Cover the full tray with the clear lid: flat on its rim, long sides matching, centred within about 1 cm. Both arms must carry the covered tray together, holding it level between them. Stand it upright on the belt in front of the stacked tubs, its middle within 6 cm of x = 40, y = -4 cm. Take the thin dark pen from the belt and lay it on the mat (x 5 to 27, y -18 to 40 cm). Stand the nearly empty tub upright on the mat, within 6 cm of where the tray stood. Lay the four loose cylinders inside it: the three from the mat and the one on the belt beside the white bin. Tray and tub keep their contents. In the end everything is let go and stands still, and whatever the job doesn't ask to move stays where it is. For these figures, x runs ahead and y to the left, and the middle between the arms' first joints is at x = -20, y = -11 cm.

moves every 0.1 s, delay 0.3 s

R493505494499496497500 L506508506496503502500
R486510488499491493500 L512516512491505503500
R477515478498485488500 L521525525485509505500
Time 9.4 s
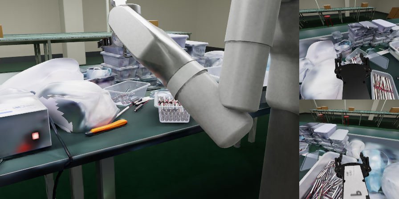C517 R607522571429525566568497574071e668550464 L472525484473528592596499528070e541550383

R471519471497481485500 L527528535481511507500
R469520467496479483500 L530527542480512507485
R469519466496478483500 L530526544479512507485
R469518467496478483486 L528526545479512508471
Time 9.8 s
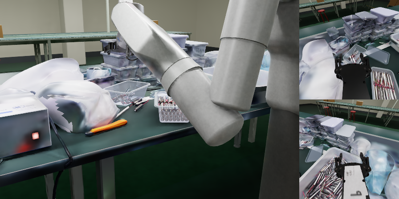C517 R598527562422537551551491585071e675547470 L479534492480544588598509517070e532547384

R469519467496479483486 L526525545479513508479
R469519467496479483478 L525527544479512508468
R470519467496479483485 L522528543479511508478
R470520469496479483478e494462552 L528531545479511505470
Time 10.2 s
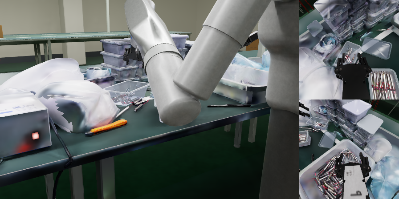C517 R585536548422558523520489597059e683537484 L491546510489568573598520496040e516541396

R470520469495479483485e485461552 L525532544478511505480
R473522472496480483477 L516534535480509505491
R471521471495479483484 L510534529481508505500
R470523470494479484480 L505528518486505503500e500473535
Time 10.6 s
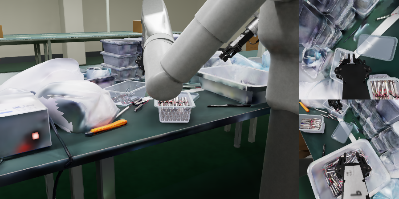C517 R573544533436576495488496599033e679526503 L499560526492586550594524474000e511533419

R470524472494479485488e449469533 L501519511490503502500e498478523
R472528473494479484487e446460531 L495512504494502502500
R474531479495479483494 L498509503496502501500
R478532484495481485500 L499504501
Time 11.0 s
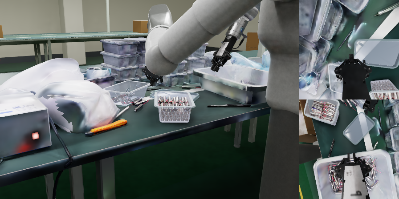C517 R562555520459587471459512591006e662514517 L502572534491594532590521462000e511523435

R483532489495483487500
R491526497497488490500 Le493493500
R495519503499492493500 Le492492499
R498512504500495495500 L496499499
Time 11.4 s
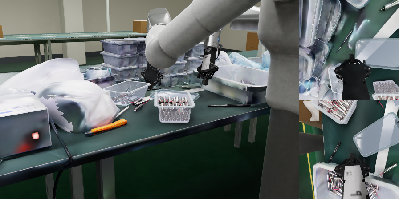C517 R553569510490588454439531573000e638500524 L502574534492595529589520460000e511520438

R500509503500497496500
R500504501
R501502502
hold
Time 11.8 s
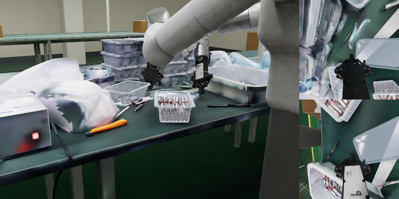C517 R552573511498588452436536568000e628494524 L501574534491595528589521460000e510519438

hold
hold
hold
hold
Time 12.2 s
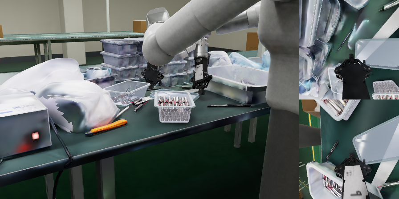C517 R552574511499588452436536568000e627493523 L502574534491595528589520460000e510519438

R500506501 L499507501
R500512502 L498513502
R500513502 L502515500
R498510502e492494498 L505512498
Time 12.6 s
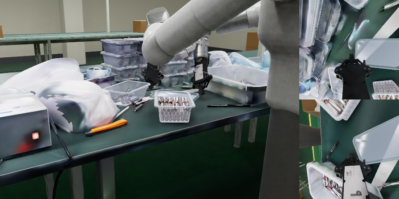C517 R552574512499588452436536568000e626493523 L501574535490595529589521460000e510519438

R496506502e489489498 L507506497
R496503506 L508503497
R495500505 L507501498
R495499502 L505501497e495497498
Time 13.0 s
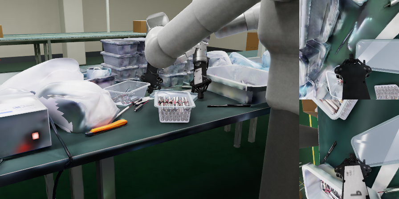C517 R551578512499587451436537568000e624493522 L502579534491595528589521460000e511521437

R499495503 L507497498e494494499
R502491503e502484503 L509493499
R506483505e507477505 L513485502
R509479508 L514480502
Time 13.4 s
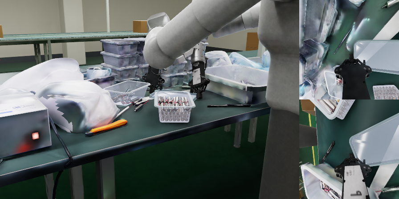C517 R550578512500588452436537567000e622491522 L503578534489595529589522461000e510520437

R504485507 L511486502
R500494504 L509496502
R498499501 L507503500
R498499501 L507502500
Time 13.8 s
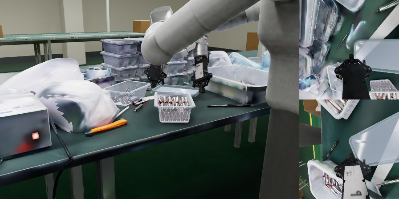C517 R553571514500588452436537567000e624485523 L505571534489595529589522460000e509519438

R498499501 L506502500
R498499501 L506502499
R498499502 L506502499
R498499502 L505502499
R498499502 L505502500
R498499502 L505501500
R498499502 L505501500
R498499502 L505501500
R498499502 L505501500
R498499502 L505501500
R498499502 L505501500
R498499502 L505501500
R502492498501503501500 L511494500500503499500
R507484494501506501500 L518486500500506499500
R504478481501511502500 L520480495500513499500
R498476469501516502500 L519478490500517499500
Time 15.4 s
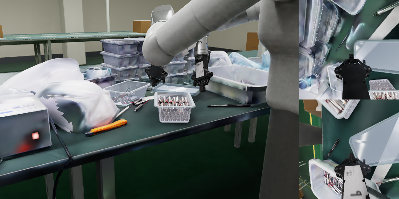C517 R554571512500588452437537568000e627484524 L507571534490595529589522459000e509518438

R492479460501517502500e524498505 L515483483499519499500
R487483458501517502500e517508503 L511486478499519500500
R484487458501517501500 L509490475499519500500
R482490458501517502500 L508493474499519500500
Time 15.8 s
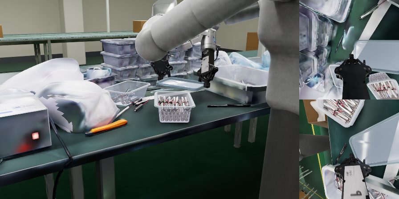C517 R554563500489587453454538580000e636484527 L513563531497595531578521442000e504514434

R479493458501518502500 L507495472499519500500
R477494458501519502500 L506497471499519500500
R473496457502521501500 L506499469499519500500
R470497454503524500500e470482497 L507500468498519499500e484485475
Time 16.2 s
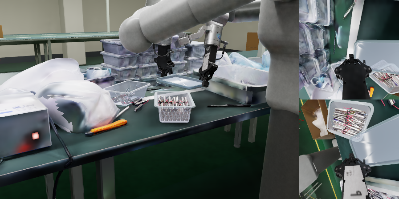C517 R548559482479587456473538589000e638491526 L515559522504595531560522423000e496509426

R469500455504526499500e462481494 L509502466498519499500e485483475
R473503461505525498500e460492490 L505503466498519500500
R476505465504519499500 L504505465498518500500
R474505466502518500500 L503506465498518500500
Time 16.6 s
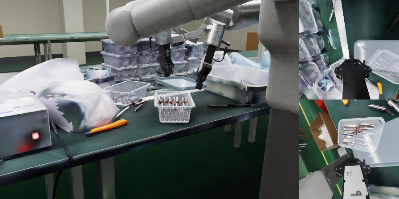C517 R537557463466586463499539592000e630494524 L518558512513595529537522410000e490505416

R476508469501516500500e468533476 L504510465498517500500e491485476
R477510473501515500500e472540473 L504512468498515500500e492482478
R482511481499513500500 L500512475498511501500
R488511489500509500500 L500511482499507501500
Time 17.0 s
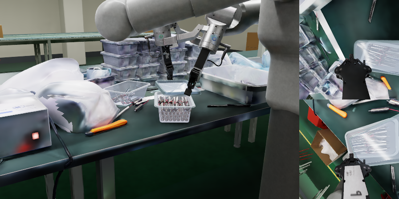C517 R527559447458588477525536590000e614497516 L521560498521595523509522403000e486501407

R493511499501506499500 L500510490500504500500
R497511502501504499500e500516492 L500510493499503500500e497488499
R498507501e501517493 L499507501e497485506
R499504496 L495503505
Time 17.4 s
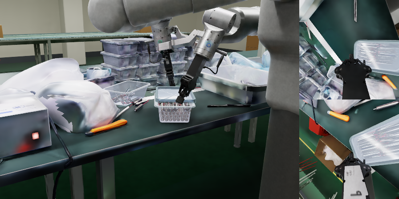C517 R522562441456588480535537586000e609506510 L522563493523595521499522402000e485497403

R498501497 L495502505
R499501498 L497500503
L498499502
L498499502
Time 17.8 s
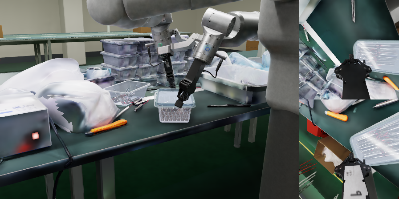C517 R522564441456588482537536586000e608509508 L523565493523595519498520402000e484495404

L498499502
L498499502
L498500502
L498500501
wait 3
